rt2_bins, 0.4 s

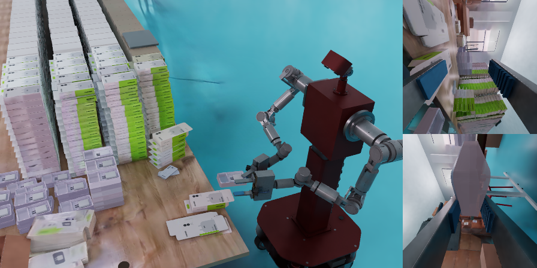R 407 -75 5, 92 38 5, 6 -2 -100, 27. L 529 87 115, 98 -18 4, -4 0 100, 63. Base. Head 0 54. Camera 1168 1294 1339, -30 -77 -56, -93 36 0

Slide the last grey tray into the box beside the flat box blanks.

0 128 133 129 131 123 127 178 128 128 128 128 128 128 35 128 128 128 128 128
